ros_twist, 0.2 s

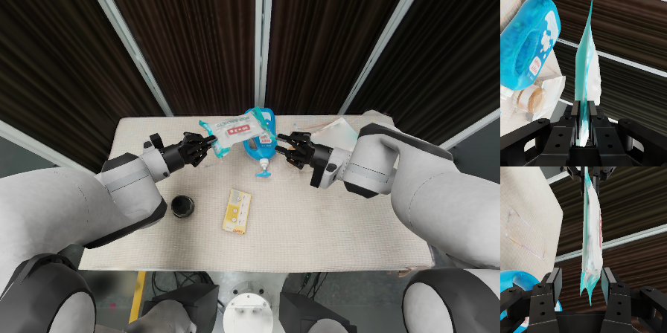R 566 -48 211, 36 91 -19, 37 5 93, 40. L 544 168 225, 62 -75 -22, 37 4 93, 8. Camera 205 12 908, 37 4 -93, 10 -99 0

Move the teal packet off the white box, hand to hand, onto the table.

right_twist: {linear: {x: -0.021, y: -0.122, z: -0.004}, angular: {x: -0.23, y: -0.11, z: 0.17}}
right_gripper: {position: 0.080}
left_twist: {linear: {x: -0.025, y: 0.097, z: -0.033}, angular: {x: 0.08, y: -0.04, z: 0.01}}
left_gripper: {position: 0.000}
